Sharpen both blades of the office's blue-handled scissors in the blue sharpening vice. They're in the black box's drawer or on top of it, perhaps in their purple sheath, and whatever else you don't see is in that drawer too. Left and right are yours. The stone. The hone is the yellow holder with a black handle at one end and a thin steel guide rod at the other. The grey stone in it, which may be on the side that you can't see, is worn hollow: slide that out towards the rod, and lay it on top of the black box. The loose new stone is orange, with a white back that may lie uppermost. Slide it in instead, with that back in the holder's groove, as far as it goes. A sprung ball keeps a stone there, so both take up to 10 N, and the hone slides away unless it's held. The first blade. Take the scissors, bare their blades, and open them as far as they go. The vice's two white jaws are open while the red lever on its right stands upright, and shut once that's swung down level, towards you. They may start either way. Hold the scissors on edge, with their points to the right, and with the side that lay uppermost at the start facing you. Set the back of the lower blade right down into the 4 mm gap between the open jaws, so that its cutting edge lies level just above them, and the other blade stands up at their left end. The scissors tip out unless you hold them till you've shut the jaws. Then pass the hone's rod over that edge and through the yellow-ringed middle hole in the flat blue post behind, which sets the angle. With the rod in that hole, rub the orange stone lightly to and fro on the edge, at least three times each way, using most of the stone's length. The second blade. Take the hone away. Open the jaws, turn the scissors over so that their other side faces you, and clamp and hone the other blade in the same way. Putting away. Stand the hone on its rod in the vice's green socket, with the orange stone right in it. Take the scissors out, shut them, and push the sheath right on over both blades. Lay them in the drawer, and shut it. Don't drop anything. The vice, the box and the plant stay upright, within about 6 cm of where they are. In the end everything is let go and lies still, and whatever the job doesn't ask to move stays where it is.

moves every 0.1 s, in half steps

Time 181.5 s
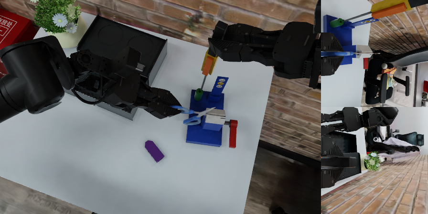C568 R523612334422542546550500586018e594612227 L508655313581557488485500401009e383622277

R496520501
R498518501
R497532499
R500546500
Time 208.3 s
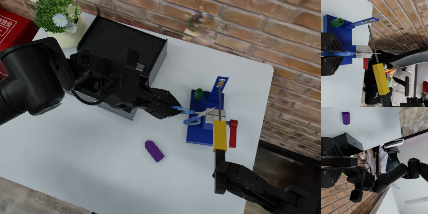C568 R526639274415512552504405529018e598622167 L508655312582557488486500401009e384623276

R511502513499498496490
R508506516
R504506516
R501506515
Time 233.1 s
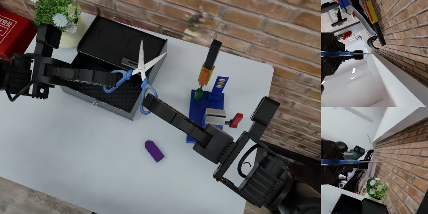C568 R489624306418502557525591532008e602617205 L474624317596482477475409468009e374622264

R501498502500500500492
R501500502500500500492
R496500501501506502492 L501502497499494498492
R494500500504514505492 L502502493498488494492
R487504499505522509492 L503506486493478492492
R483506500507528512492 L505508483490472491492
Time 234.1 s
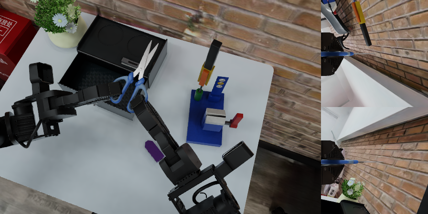C568 R484625307445486583526591532009e585637201 L477624313594468514474409467009e374634235

R486502503503520509492 L508502486493480494492
R490502502502514506492 L505504490494486496492
R494498502501506504492 L504502494499494498492
L503504497
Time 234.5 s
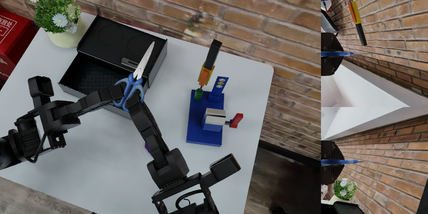C568 R482625307453483587525592531008e577643201 L477625312591466523475409467009e376637226

L503502497
L503500497
L503500497
L503502497
L502502495
L502502495
L502502495
L502502495
L502502495
L503502497
L503502497
L503502497
L503502497
L503502497498502501521
L503502497498502501521
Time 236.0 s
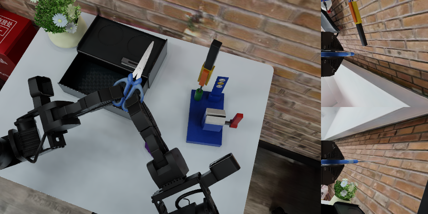C568 R482625307453483587524592531008e577644201 L477625312591466523475409467011e376637226

L501500497500500500516
R504504500 L497498503500498500506
R504504500 L498498505
R504504499 L496496508
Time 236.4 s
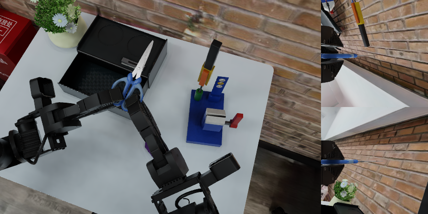C568 R482625307453483586524592532008e577644201 L478625310592468522475409468027e376637225

R502502499 L496496508
L496496508
R503504501 L475504503
R503504501 L456510497
R502504499 L450536491518492515500
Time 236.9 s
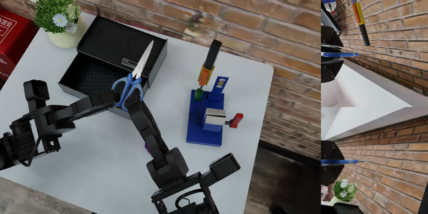C568 R482624307453482586524592532008e578643201 L473628309592468521477409465027e375635223

R502504499 L454552485537488531500
R518496502499498492492 L485550488553486546500
R531486503497496486492 L516548490566484557500
R550474509497494480492 L527536488566496563506
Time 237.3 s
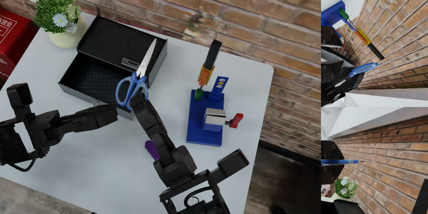C568 R485623308449488585529591531008e584639201 L473641305598498522514430430028e373631217

R556470507498492477492 L527536486558504570506
R563464509499494475492 L526534488557512575506e463460539
R560466508497492475492 L528534483551520575500e460456566
R561464509498492477492 L526530484545530575500
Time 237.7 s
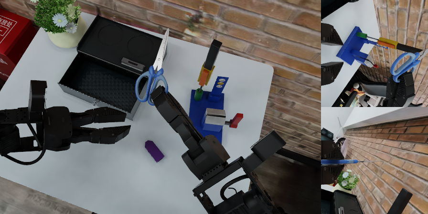C568 R496618309442499581542586530008e598624201 L478652302587545519532476408034e366622229

R564462511497492475492 L527526486538536575500
R563462509499492475492 L523520492532532563500
R564460511501494474492 L520514491524528549500
R562464511497494475492 L515516494516524537500
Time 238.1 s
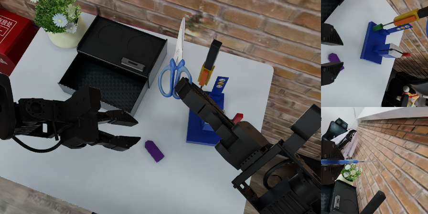C568 R507612310437512577554578531008e608607198 L482657299565575514514506401034e364599262

R564462513497492475492 L509514501511522530500
R558466513501494478492 L507518502509524531505
R549472512501498485492 L506526500511528534505
R525486506499500492492 L517530494511538541505
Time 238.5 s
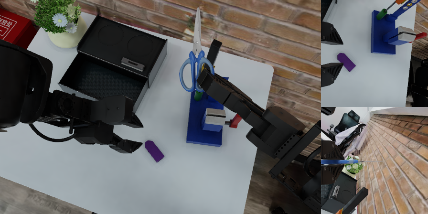C568 R516606311435521573561572533008e611597195 L483661298549586510495514401037e378563282

R513494506 L523530492511546547500
R505502502 L533534490511560547500
R505504502 L536542487509572548500
R505504502 L536546487504572541500
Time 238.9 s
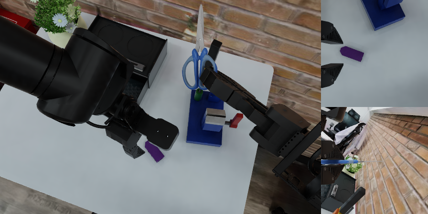C568 R517605311436522574562571533008e611596195 L488671295513599502442509419040e419546295

R505504502 L538546486500570536500
R504504500 L524548491499540520500
R504502500 L518546496500514506500e535544521
L506526498e507532514
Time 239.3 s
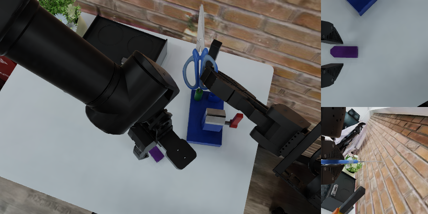C568 R517605311436522574562571533008e611596195 L491680294500600501422500437040e437550298

L508506493
L507498502
L507498502
L506496500
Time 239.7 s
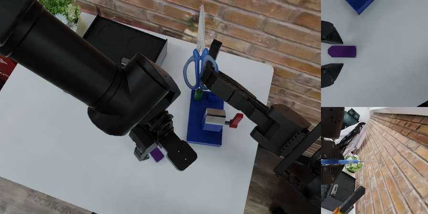C568 R517606311436522574562571533008e612596195 L491681293499600501422500437040e438552299

L504496500
L504496500
L504496500
L504498500
L504498500
L504498500
L504498500
L504498500
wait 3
L503512501497502499500
L503526503
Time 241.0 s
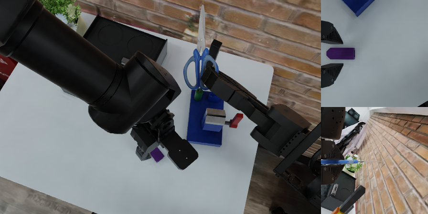C568 R517606311436522574562571533008e612596195 L493681294501600500422500438040e437552299

L497538503501502502500
L498544501
L498536501e497540516
L496526501e490536514
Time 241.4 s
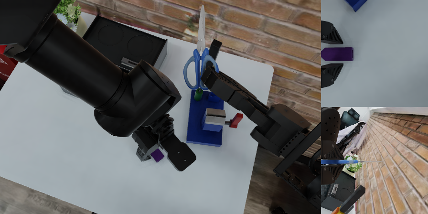C568 R517606311436522574562571533008e612596195 L492689295500600500421500438040e439559302

L500514496497500499460
L501506497500500500460
L500502500500500500471
L500502500500500500474
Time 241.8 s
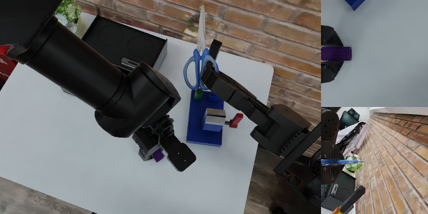C568 R517606311436522574562571533008e612596195 L492690294500600500421500438028e438561303

L500502500500500500474
L498502501500500500474
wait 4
L499480498
L499460498
L500428511504504499490
L498410522505506496490
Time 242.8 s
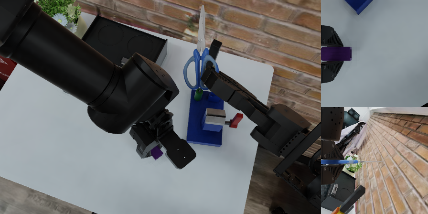C568 R517606311436522574562571533008e612596195 L491680295500600500420500439028e433554300

L498396548511514490490e426444474
L493392569519520487490e410448469
L490390572519520487490
L488390571517520487490
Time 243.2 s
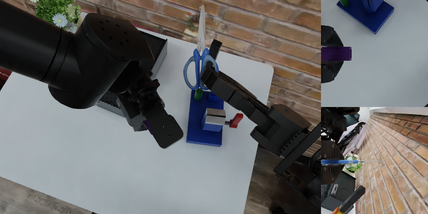C568 R517606311436522574562571533008e612596195 L490661306508599509414512451028e419544295

L487390575519520487490
L486390578518518485490
L488390577518518485490e418504468
L490388578519518487490e429514475
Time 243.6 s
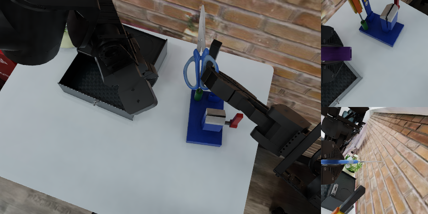C568 R517606311436522574562571533008e612596195 L487636323521596520409527469028e401541287

L504388575520522484490
L514386578521524482490
L528390577522524484490
L543392576524524483490
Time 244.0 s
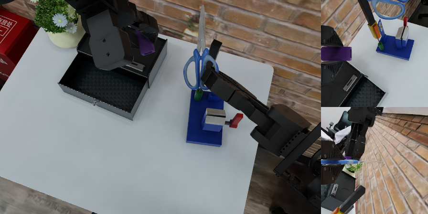C568 R517606311436522574562571533008e612596195 L491614339537589529409540492028e396543285

L562400571523526481490
L570406568523526481490
L577412563524528483490
L580414562524528483490e563506532
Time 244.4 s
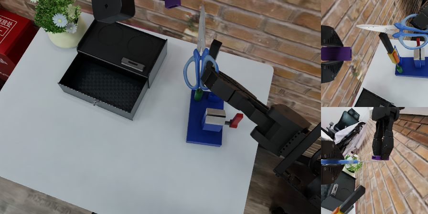C568 R517606311436522574562571533008e612596195 L505595352554577533416551519028e404541288

L572440533518522485490e545508524
L563462504512516487490
L542490476507510495490
L523508464
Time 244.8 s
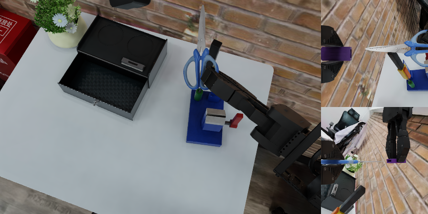C568 R517606311436522574562571533008e612596195 L515589354562571534422554530028e410542291

L511508472
L503500490
hold
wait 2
L502500493
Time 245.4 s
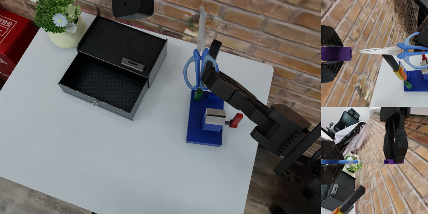C568 R517606311436522574562571533008e612596195 L517590350562571534422554531028e409542290

L503504486499498498490
L505508479
L502510478
L501510478
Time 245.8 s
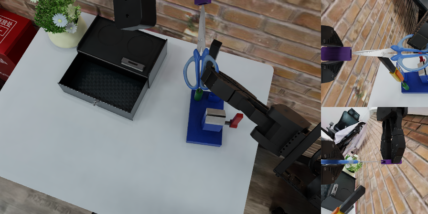C568 R517606311436522574562571533008e612596195 L517591347562570534422555530028e406542289

L501510478
L500514470
L499518462
L499520458
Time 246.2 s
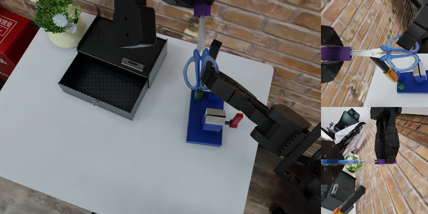C568 R517606311436522574562571533008e612596195 L517594341562570534422555530028e403542288

L500522453
L499522458
L500518464
L501510478
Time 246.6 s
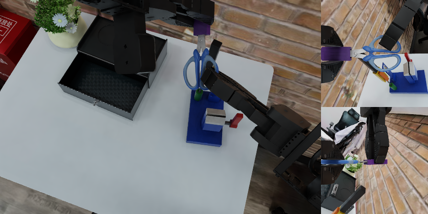C568 R517606311436522574562571533009e612596195 L517597335562570534422555530028e400542287

L500504489
L500502496
L500502496
L500502496
L500502496
L500502496
L500502496
L500502496
L500502496
L500502496
L500502496
L501502497
R501500502500500500520
R501500502500500500520
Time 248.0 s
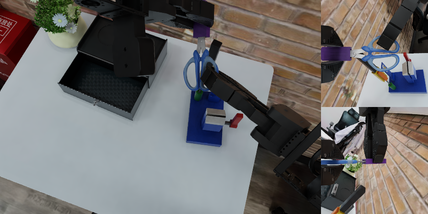C568 R518606312436522574563571532016e612596195 L517598333562571533422555530028e400542287

R498500501500500500517
R494500496500498500507 L501496508
R494502496 L501496508
R496502495 L500498506
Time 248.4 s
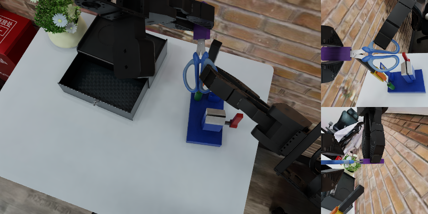C568 R518605312437522574562571533027e612596194 L517598333562571533422555530028e400542287

R496502495
R497502497
R510498481
R522494466
R546486440
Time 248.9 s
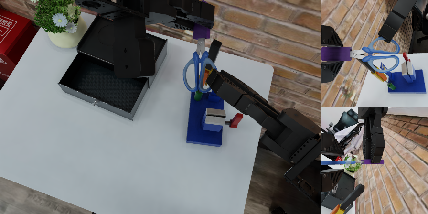C568 R522604307436521574562571533027e612592187 L517598333562571534422555530028e400542287

R561478418
R573474415499502498513 L484514504492492503490
R570472417499502498513 L469530507486486503490
R552480438499500496515 L440558511475476507490
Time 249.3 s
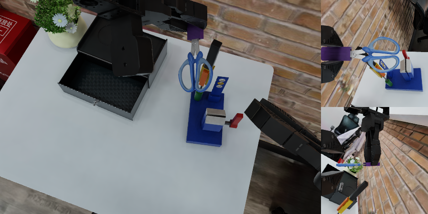C568 R535597291436521574562571533038e610576164 L512602335558574533419555520028e398544287

R536486459499500496509 L418578513465468509490
R513494478499500498505 L408588517461462510490
R504500492 L404594516460460513490
R494502496 L404594516462458514490
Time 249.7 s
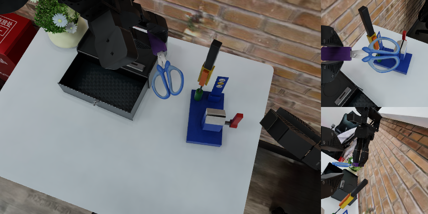C568 R539596288437521574563571533044e607571158 L496617338546585526415550486028e392550287

R497502497 L403594519465454515490
R496502495 L402592517466454517490e481538507
R496502495 L402592517466454519490e489538510
R497504497 L404592518471452519490
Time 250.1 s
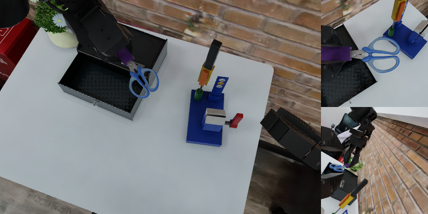C568 R539596288437521574563571533044e607571157 L472639343525596515423529443028e389557289

R495504498 L404592518473452520490
R494504496 L401594515476452522490
R494504496 L402592517480450522490
R497504497 L413590513482454521490
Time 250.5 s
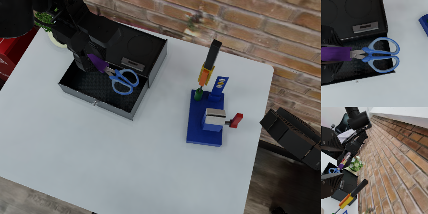C568 R539596288437521574563571533044e607571157 L452658347506600505447508416028e390561292

R497504497 L421590512484460519490
R497504497 L453574507489478510490e513534519
R496504495 L481556501495492504490
R496504495 L499526498
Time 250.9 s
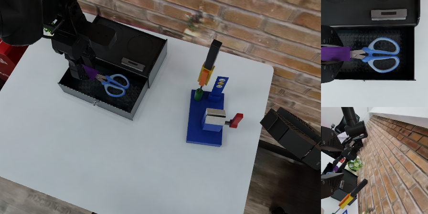C568 R539596288437521575563570533044e607571157 L444671348499600499459499409028e393567295

R496504495 L501508497
R494504496 L504498499
R494504496
R497502497
R497502497 L504498499
R497502497 L504498499
R497502499
R497502499
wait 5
L502514499
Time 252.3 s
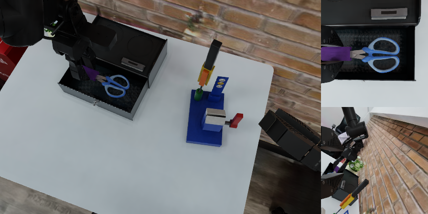C568 R538596287436522574563571533044e607571157 L444672348499600499459499409028e394567296

L502528499
L499552498
L499566498
L497558497
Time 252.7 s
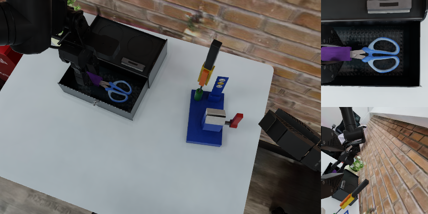C568 R538596287436522574563571533044e607571157 L445680348499600500459499409028e396571297

L497544499
L498530501
L497524499
L498514501500500500514
